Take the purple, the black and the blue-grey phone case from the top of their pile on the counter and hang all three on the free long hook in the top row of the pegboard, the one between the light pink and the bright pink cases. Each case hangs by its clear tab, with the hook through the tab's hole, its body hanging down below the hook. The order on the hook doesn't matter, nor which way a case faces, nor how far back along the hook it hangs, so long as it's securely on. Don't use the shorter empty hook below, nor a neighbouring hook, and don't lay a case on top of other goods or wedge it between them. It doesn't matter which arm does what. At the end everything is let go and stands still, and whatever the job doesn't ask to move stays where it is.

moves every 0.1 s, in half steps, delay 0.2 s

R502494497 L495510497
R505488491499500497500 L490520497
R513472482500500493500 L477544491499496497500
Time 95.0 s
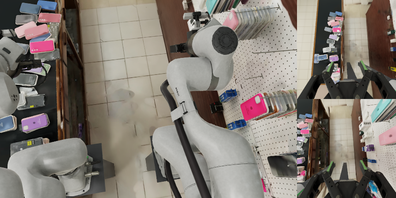C571 R550684370495587549599497515091e556644219 L396686345492588547598499518090e438644200

R519454472502500489500 L463564488499492495500
R530432457501500482500 L444596481495476488500
R538416446502500476500 L432620477491464483500
R549400436504500472500 L423640474488450477500
R555392430504500470500 L420650474484440472500
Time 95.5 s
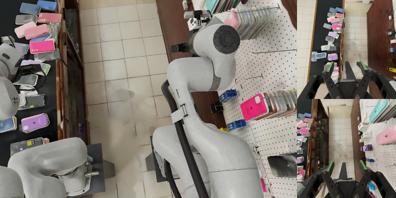C571 R551678367499587550599492515091e555646217 L391698342494589544596494526090e439642203

R559384423503500467500 L419654476482434471500
R561380420501500466500 L420656479480430470500
R562376418502500464500 L421658480479428472500
R562374418502500464500 L420660479478428474500
R562376418502500464500 L420664479477428475500
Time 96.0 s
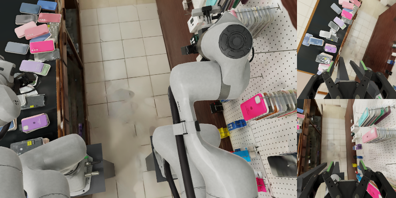C571 R560658355514584552596475515091e553653212 L377726336495594533578483561090e439630220

R560376417499500465500 L419666481476426477500
R558380420499500465500 L419668481475426479500
R556384424498500467500 L415666483476426481500
R551392428499500469500 L413668487474426485500
R548400433498502471500 L412670488473426487500
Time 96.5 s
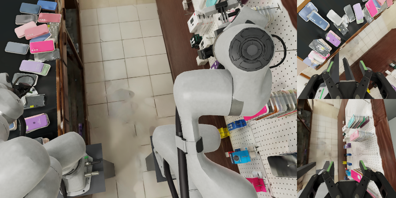C571 R569636342529578555589457515091e550656209 L366755330498598519541484590090e425619251

R541414441499502474500 L414676489473426491500
R537426448497502477500 L414680489474426492500
R530444457497502482500 L419686492480426495500
R525458466496502486500 L423690497485426498500
R519474476495502488500 L433688500491442499500
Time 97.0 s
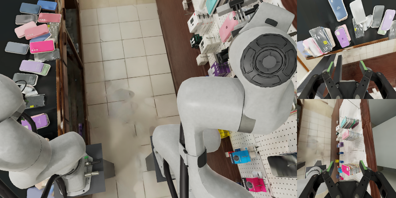C571 R575621333538573557582445515091e549656209 L354784324500600504496496600090e402625285

R515484483495504493500 L439682502496456500500
R512490486495504493500 L449664505500472500500
R511492488494504494500 L456646509503482499500
R509492489494504494500 L464618514504490500500
R509492489494504494500 L472596516503494502500
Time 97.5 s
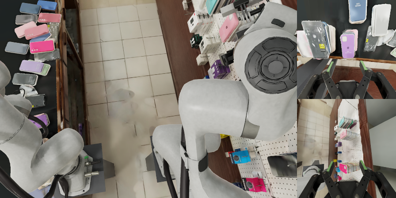C571 R576619332540572557581443515091e549656209 L346814321501600498471502596090e381646305

R510492490494504494500 L477568519
R510492490496504495500 L482546519
R510492490496504495500 L486526520
R510492490496502495500 L487512518
R510492490496502495500 L488502514
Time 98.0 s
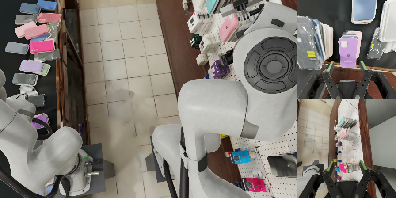C571 R576619332540572557581443515091e549656209 L344827321501600498468502595090e371659308

R510492490496502495500 L489498512
R510492490496502495500 L490498510
R510492490496502495500 L490498510
R509494492496504495500 L490498510
R507494495 L490498510
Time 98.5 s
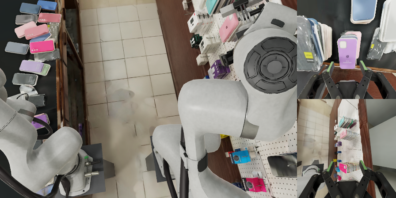C571 R576619331540572557581443515091e548656209 L343828322501600498468502595090e370660309

R503496499 L490498510
L491498511
L492498509
L494500506
L496500502
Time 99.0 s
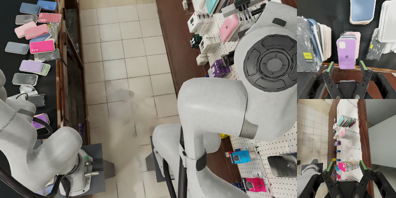C571 R577618330542572555580442515091e547655210 L342828323500600499468501595090e370660308

hold
hold
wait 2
L499504502
L502508501
L503516499500504500500
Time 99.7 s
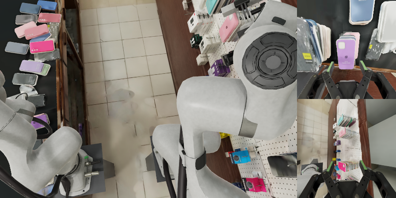C571 R577618331543572555580442515091e547655210 L342828323500600500468500595090e369661308

L504526498
L504532498500506500500
L502538497
L501540498
L497540501
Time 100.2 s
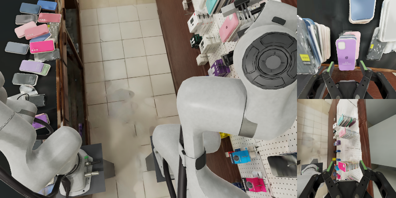C571 R577618331543572555580442515091e547655210 L343831322500600500470500595090e368664308

L496538502
L498536503
L498532503
L498530503
L496522502
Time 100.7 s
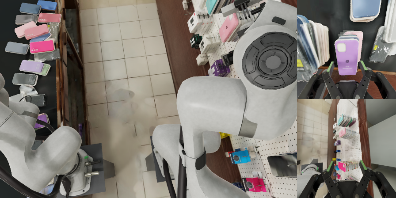C571 R577618331543572555580442515091e547655210 L343837322500600499470501595090e365669309

L496516502
L496508502
L498504503
L498502503
hold
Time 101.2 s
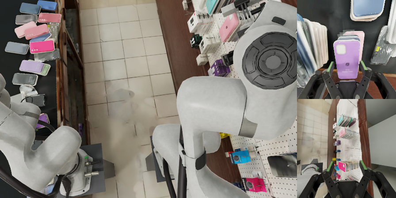C571 R577618331543572555580442515091e547655210 L343840322500600499470500595090e364673309

hold
hold
hold
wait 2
L498500499500500500460
L498500499500498500460
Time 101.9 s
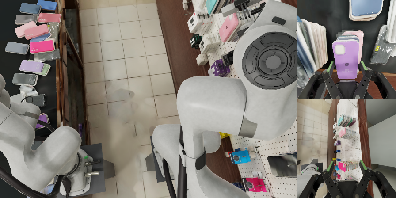C571 R577618331543572555580442515091e547655210 L343840323500600500472500596090e364673309

L500500500500498500460
L500500500500498500460
L500500500500498500460
L500500500500498500460
L500488500500498500460
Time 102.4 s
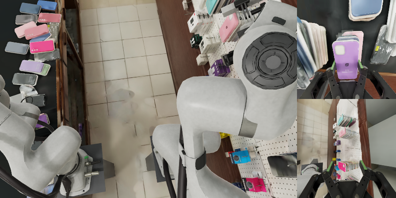C571 R577618331543572555580442515091e547655210 L343840322500600500472500596075e364672308

L502478501
L506448501
L511418502
L529372505500502500490
L552338510498506499490
L587312518498518496490
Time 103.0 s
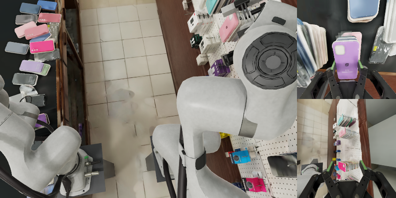C571 R577618331543572555580442515091e547655210 L341836324499600501472499596075e367667308

L615298525496528495490
L637298531496544495490
L651304534496556495490
L661316538498564496490
L662326539499570495490
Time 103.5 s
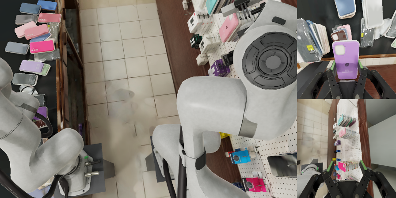C571 R577618331543572555580442515091e547655210 L355808333498600501494499600075e387643306

L666336541499570490490
L668344542501570487490
L668352542503568479490
L664360540506566473490
L661366538509568468490
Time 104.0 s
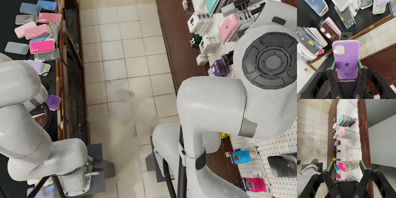C571 R577618331543572555580442515091e547655210 L382782346501600500541499591075e413624292

L660372540513570466490
L663378542517570463490
L665380547519570463490
L668382549522570462490
L670384550522568462490
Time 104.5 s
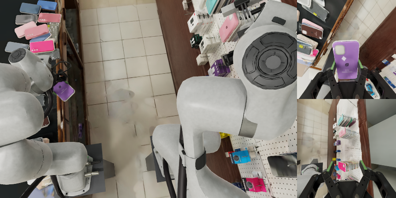C571 R577618330543572555580442515091e547655210 L408762356518598504574484566075e420618273

L672386547527568462490
L673388545529568461490
L674388539531568462490
L674388534533566463490
L676388531535566463490
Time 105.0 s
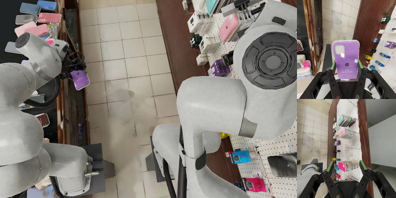C571 R577618330543572555580442515091e547655210 L435744367538592507588461526075e421617265

L678390527538564462490
L680392521542562464490
L680392517543562465490
L683394511546560464490
L683392507548558465490
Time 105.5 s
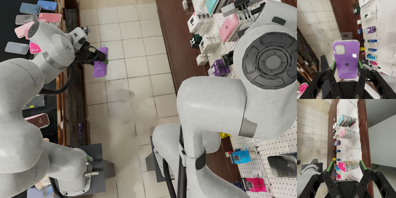C571 R577618330543572555580442515091e547655210 L465727374557582511582446481075e422616264

L684396502551556465490
L683398500552554466490
L682404497554550467490
L681408499557548470490
L681416499558544471490
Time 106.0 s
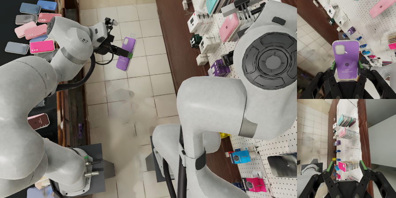C571 R577618330543572555580442515091e547655210 L496710376574566513558447438075e423617264

L683420500561542471490
L685426496563538472490
L686428495564534473490
L692432491563530474490
L697432487561526475490
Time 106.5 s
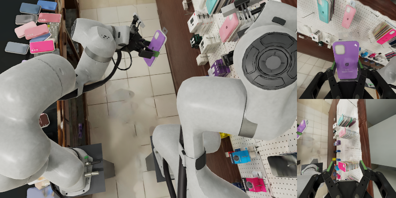C571 R577618330543572555580442515091e547655210 L527696375587547513530470409075e429617268

L697438483551520479490
L697446480541514482490
L684456477526508487490
L671466477514504492490
L649474478506502494490
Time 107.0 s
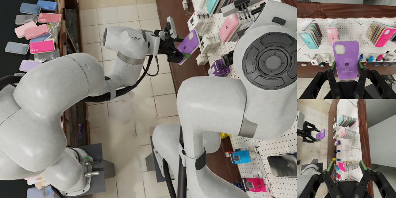C571 R577618330543572555580442515091e547655210 L560686370593534513515498401075e438619275

L635480479503500495490
L612486482501498494490
L596490482500498493490
L574492485500498493490
L558492487
